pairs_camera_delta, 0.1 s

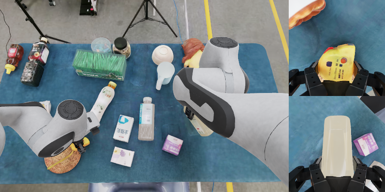R 205 62 728, 1 62 79, -75 52 -40, 59. L -294 200 796, -26 50 83, 54 79 -30, 64. Camera 846, 1 -37 -93

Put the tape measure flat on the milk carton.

R: grip=-39 | L: position x=+1 y=+0 z=+4 rotation rx=-0.5 ry=+0.2 rz=-0.8 grip=-40
